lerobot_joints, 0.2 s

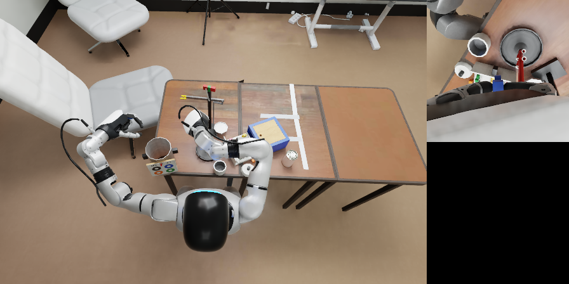R joints -97 -28 77 -17 -20 44 67, 322 32 228, 3 -30 -95, 80 58 -15, 14, tips -19 122 166, -20 146 170, -20 111 95, -39 113 88, -57 125 83. L joints -15 71 22 26 -7 -2 -72, 319 288 264, 4 -77 -64, 100 2 4, 24, tips 5 117 169, 5 153 172, 13 112 98, 34 115 95, 53 125 92. Camera -173 -20 1067, 49 1 -87, 4 -100 0
{"right_j1.pos": -96.6, "right_j2.pos": -28.4, "right_j3.pos": 77.4, "right_j4.pos": -16.7, "right_j5.pos": -19.8, "right_j6.pos": 44.0, "right_j7.pos": 67.4, "right_grip.pos": 13, "right_thumb_x.pos": -18.9, "right_thumb_y.pos": 121.9, "right_thumb_z.pos": 166.0, "right_index_x.pos": -20.1, "right_index_y.pos": 145.6, "right_index_z.pos": 170.1, "right_middle_x.pos": -19.9, "right_middle_y.pos": 111.3, "right_middle_z.pos": 94.5, "right_ring_x.pos": -39.5, "right_ring_y.pos": 113.5, "right_ring_z.pos": 88.4, "right_little_x.pos": -57.4, "right_little_y.pos": 124.9, "right_little_z.pos": 83.4, "left_j1.pos": -14.7, "left_j2.pos": 70.7, "left_j3.pos": 21.8, "left_j4.pos": 26.4, "left_j5.pos": -6.8, "left_j6.pos": -2.3, "left_j7.pos": -71.5, "left_grip.pos": 23, "left_thumb_x.pos": 5.2, "left_thumb_y.pos": 116.7, "left_thumb_z.pos": 169.1, "left_index_x.pos": 5.1, "left_index_y.pos": 152.9, "left_index_z.pos": 171.5, "left_middle_x.pos": 13.4, "left_middle_y.pos": 112.3, "left_middle_z.pos": 97.6, "left_ring_x.pos": 33.7, "left_ring_y.pos": 114.5, "left_ring_z.pos": 94.8, "left_little_x.pos": 53.0, "left_little_y.pos": 124.6, "left_little_z.pos": 92.0}

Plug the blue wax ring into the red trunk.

{"right_j1.pos": -98.2, "right_j2.pos": -16.6, "right_j3.pos": 81.1, "right_j4.pos": -1.8, "right_j5.pos": -19.2, "right_j6.pos": 39.2, "right_j7.pos": 67.4, "right_grip.pos": 9, "right_thumb_x.pos": -19.0, "right_thumb_y.pos": 121.6, "right_thumb_z.pos": 166.1, "right_index_x.pos": -20.1, "right_index_y.pos": 145.8, "right_index_z.pos": 170.2, "right_middle_x.pos": -19.8, "right_middle_y.pos": 111.3, "right_middle_z.pos": 94.5, "right_ring_x.pos": -39.5, "right_ring_y.pos": 113.5, "right_ring_z.pos": 88.4, "right_little_x.pos": -57.4, "right_little_y.pos": 125.0, "right_little_z.pos": 83.3, "left_j1.pos": -14.7, "left_j2.pos": 70.7, "left_j3.pos": 21.8, "left_j4.pos": 26.4, "left_j5.pos": -6.8, "left_j6.pos": -2.3, "left_j7.pos": -71.5, "left_grip.pos": 29, "left_thumb_x.pos": 5.2, "left_thumb_y.pos": 116.9, "left_thumb_z.pos": 169.0, "left_index_x.pos": 5.1, "left_index_y.pos": 152.6, "left_index_z.pos": 171.4, "left_middle_x.pos": 13.4, "left_middle_y.pos": 112.3, "left_middle_z.pos": 97.6, "left_ring_x.pos": 33.7, "left_ring_y.pos": 114.6, "left_ring_z.pos": 94.7, "left_little_x.pos": 53.0, "left_little_y.pos": 124.6, "left_little_z.pos": 92.0}
